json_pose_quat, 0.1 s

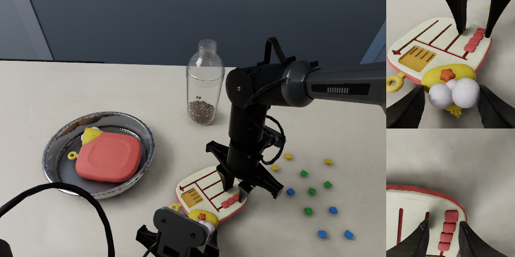R 270 -95 39, -19 0 -98, -69 -71 13, 29. L 190 -20 32, 77 -38 -50, -43 -90 3, 54. Camera 0 7 509, 68 -2 -73, 3 -100 4
{"right": {"position": [0.270, -0.095, 0.039], "rotation": [0.036, 0.920, -0.381, -0.088], "gripper": 0.029}, "left": {"position": [0.190, -0.020, 0.032], "rotation": [0.123, 0.848, -0.182, 0.483], "gripper": 0.054}}

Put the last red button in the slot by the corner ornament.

{"right": {"position": [0.350, -0.124, 0.046], "rotation": [0.004, 0.942, -0.336, -0.009], "gripper": 0.028}, "left": {"position": [0.172, -0.021, 0.025], "rotation": [0.120, 0.847, -0.221, 0.469], "gripper": 0.016}}
